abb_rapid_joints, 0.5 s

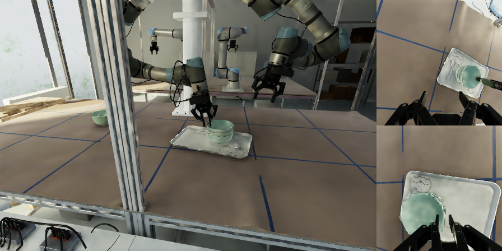R joints 30 -22 58 -72 114 74, 490 159 96, 0 22 -98, -1 -97 -22, 30. L joints -57 -91 -117 -107 -132 -67, 442 422 214, 6 -22 -97, 24 -95 22, 88. Camera 1417 235 458, -91 -17 -37, -18 98 0
T_ROB_R: MoveAbsJ [29.5,-21.6,57.5,-72.3,113.8,73.6], vmax, fine, tool0;
T_ROB_R: g_MoveTo 29.6;
T_ROB_L: MoveAbsJ [-57.4,-90.9,-117.4,-107.1,-132.5,-67.4], vmax, fine, tool0;
T_ROB_L: g_MoveTo 87.6;

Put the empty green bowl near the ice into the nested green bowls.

T_ROB_R: MoveAbsJ [31.6,-25.0,68.8,-80.7,115.5,72.4], vmax, fine, tool0;
T_ROB_R: g_MoveTo 69.3;
T_ROB_L: g_MoveTo 87.5;
